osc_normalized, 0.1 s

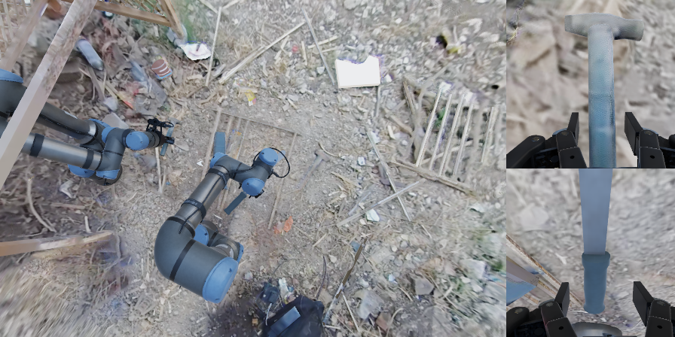R 289 -370 77, -46 9 -88, -19 -98 0, 63. L 315 136 29, 36 11 -93, 30 -95 0, 46. Camera 187 -471 1294, 18 11 -98, 53 -85 0

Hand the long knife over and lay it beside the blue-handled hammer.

[-0.013, 0.006, -0.031, 0.000, 0.000, 0.000, -0.44, -0.010, 0.001, 0.029, 0.000, 0.000, 0.000, -0.05]
